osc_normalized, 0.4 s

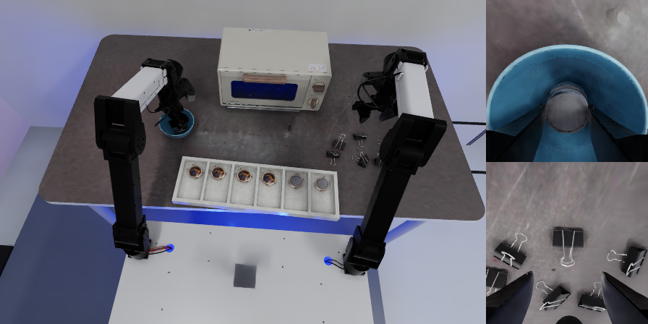R 432 -377 104, 1 0 -100, 16 -99 0, 58. L 415 261 49, 3 -2 -100, -84 -55 -1, 38. Camera -175 11 857, 49 2 -87, 6 -100 2

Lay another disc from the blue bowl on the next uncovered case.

[0.000, 0.000, 0.000, 0.000, 0.000, 0.000, -0.33, 0.002, 0.002, 0.117, 0.000, 0.002, 0.000, 0.41]
